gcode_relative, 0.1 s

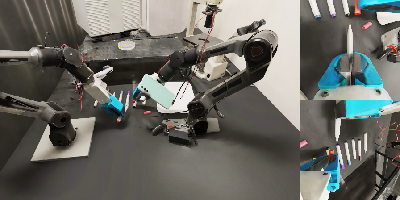R 164 -25 51, 29 57 -77, 29 71 64, 9. L 66 46 52, 0 -52 -85, -33 -80 49, 10. Camera -499 -22 569, 78 -8 -62, -11 -99 -1

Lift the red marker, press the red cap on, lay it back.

T1 G91 G1 X-1.0 Y0.5 Z-0.5 A-0.2 B-0.3 C0.0 S0.0
T2 G91 G1 X0.0 Y0.0 Z0.0 A-0.1 B-0.1 C-0.1 S0.0
